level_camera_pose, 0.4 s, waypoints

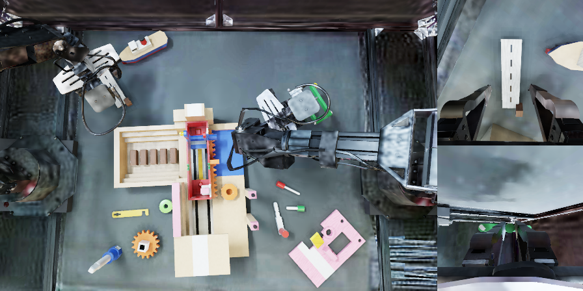R 202 617 162, 74 52 44, -50 -3 87, 12. L -294 648 243, 2 100 -2, 83 -1 55, 56. Camera 699, 0 99 12, 100 0 0
R550654291574552544450497587012 L427662311502600498583499555056

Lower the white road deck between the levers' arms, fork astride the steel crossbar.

R540633289548577541447488584000 L427662311503600498583499555056
